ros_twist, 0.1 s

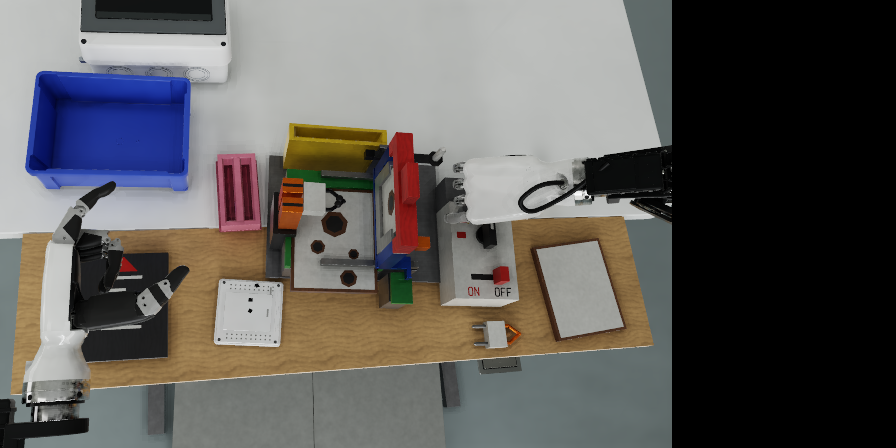R 389 -113 69, -29 -10 -95, -33 94 0, 36, tips -113 111 152, -125 171 165, -106 114 121, -122 112 104, -143 110 95. L 316 287 221, 57 -76 31, 79 62 5, 96, tips 45 84 183, 45 208 189, 52 125 145, 71 129 131, 93 133 126. Camera 153 203 774, 29 -17 -94, -4 -98 17

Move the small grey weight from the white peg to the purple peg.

right_twist: {linear: {x: 0.000, y: 0.000, z: 0.000}, angular: {x: 0.00, y: 0.00, z: 0.00}}
right_gripper: {position: 0.018}
right_thumb: {thumb_x: 0.007, thumb_y: 0.018, thumb_z: -0.003}
right_index: {index_x: 0.006, index_y: -0.033, index_z: 0.003}
right_middle: {middle_x: 0.000, middle_y: 0.000, middle_z: 0.000}
right_ring: {ring_x: 0.000, ring_y: 0.000, ring_z: 0.000}
right_little: {little_x: 0.000, little_y: 0.000, little_z: 0.000}
left_twist: {linear: {x: 0.000, y: 0.000, z: 0.000}, angular: {x: 0.00, y: 0.00, z: 0.00}}
left_gripper: {position: 0.096}
left_thumb: {thumb_x: 0.000, thumb_y: 0.000, thumb_z: 0.000}
left_index: {index_x: 0.000, index_y: 0.000, index_z: 0.000}
left_middle: {middle_x: 0.000, middle_y: 0.000, middle_z: 0.000}
left_ring: {ring_x: 0.000, ring_y: 0.000, ring_z: 0.000}
left_little: {little_x: 0.000, little_y: 0.000, little_z: 0.000}
